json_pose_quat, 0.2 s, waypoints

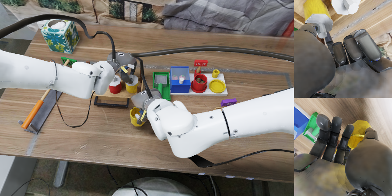R 472 120 86, -9 42 -90, 98 20 0, 49, tips -69 133 238, -69 197 237, -92 134 186, -105 129 162, -108 128 139. L 638 177 82, 8 6 -99, 99 10 9, 14, tips -68 148 217, -67 175 217, -36 153 135, -15 153 131, 1 157 123. Camera 98 48 786, 54 7 -84, 12 -99 0
{"right": {"position": [0.472, 0.120, 0.086], "rotation": [0.173, -0.616, -0.756, -0.140], "gripper": 0.049, "thumb": [-0.069, 0.133, 0.238], "index": [-0.069, 0.197, 0.237], "middle": [-0.092, 0.134, 0.186], "ring": [-0.105, 0.129, 0.162], "little": [-0.108, 0.128, 0.139]}, "left": {"position": [0.638, 0.177, 0.082], "rotation": [0.010, 0.668, 0.742, 0.051], "gripper": 0.014, "thumb": [-0.068, 0.148, 0.217], "index": [-0.067, 0.175, 0.217], "middle": [-0.036, 0.153, 0.135], "ring": [-0.015, 0.153, 0.131], "little": [0.001, 0.157, 0.123]}}

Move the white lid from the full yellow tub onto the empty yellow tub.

{"right": {"position": [0.461, 0.136, 0.053], "rotation": [0.172, -0.624, -0.749, -0.144], "gripper": 0.003, "little": [-0.107, 0.128, 0.139]}, "left": {"position": [0.638, 0.177, 0.084], "rotation": [0.011, 0.667, 0.743, 0.053], "gripper": 0.000}}
